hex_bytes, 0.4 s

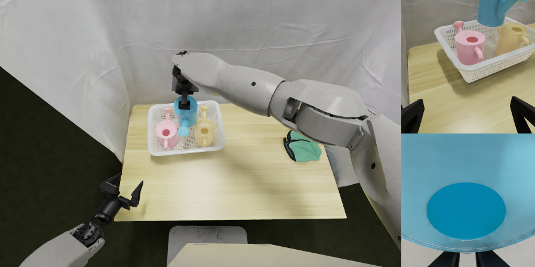R -49 680 526, 1 97 25, -100 0 4, 15. L -252 740 167, 35 31 88, 93 0 -36, 89. Base. Head 0 64. Camera 926, 1 90 44, 100 -1 0

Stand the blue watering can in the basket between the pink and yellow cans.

7C98308637DB82F7CAFFF800800800800800800002800800800800800
